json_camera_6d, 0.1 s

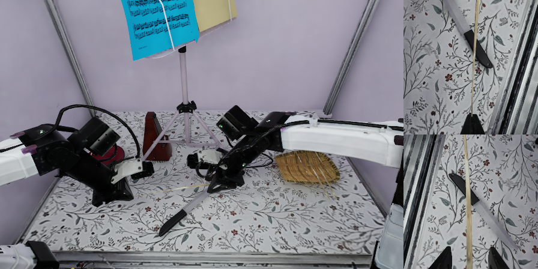R 25 137 624, -58 66 48, -12 -66 75, 35. L -191 163 589, 42 61 67, 28 62 -74, 1. Camera 663, -2 -76 -65
{"right": {"position": [0.025, 0.137, 0.624], "rotation": [-0.804, -0.376, -0.461, -0.121, -0.655, 0.746], "gripper": 0.035}, "left": {"position": [-0.191, 0.163, 0.589], "rotation": [0.864, -0.495, -0.089, 0.277, 0.617, -0.737], "gripper": 0.001}}

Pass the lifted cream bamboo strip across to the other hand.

{"right": {"position": [0.025, 0.137, 0.624], "rotation": [-0.804, -0.376, -0.461, -0.121, -0.655, 0.746], "gripper": 0.000}, "left": {"position": [-0.191, 0.163, 0.589], "rotation": [0.864, -0.495, -0.089, 0.277, 0.616, -0.737], "gripper": 0.000}}
